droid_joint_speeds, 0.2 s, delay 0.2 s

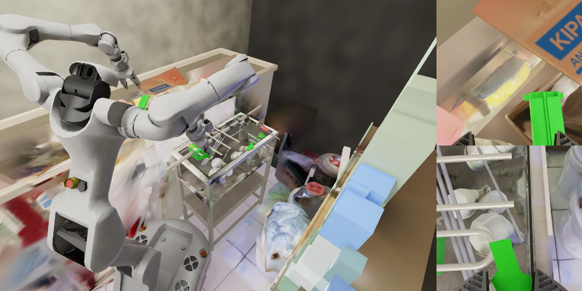R joints 68 -37 -150 -150 163 48 -55, 385 -186 153, 34 -15 -93, -42 -91 -1, 38. L joints -108 59 163 -109 -164 26 54, 554 385 366, 41 16 -90, 38 -92 0, 69. Camera -416 -560 978, 70 27 -66, 37 -93 0

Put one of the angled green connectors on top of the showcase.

[0.22, 0.13, 0.53, 0.31, 0.26, -0.82, -0.12, 1.00, 0.00, 0.00, 0.00, 0.00, 0.00, 0.00, 0.00, 0.41]
